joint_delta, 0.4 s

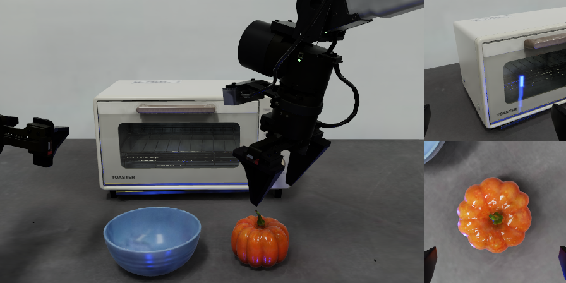R joints 51 86 69 -57 2 1, 203 -64 115, 17 18 -97, 76 -65 1, 86. L joints 19 22 8 11 41 6, 256 269 188, 93 -37 -7, -38 -92 -7, 88. Camera -343 30 339, 96 -2 -28, -2 -100 0

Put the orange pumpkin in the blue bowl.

R499505476537498493502
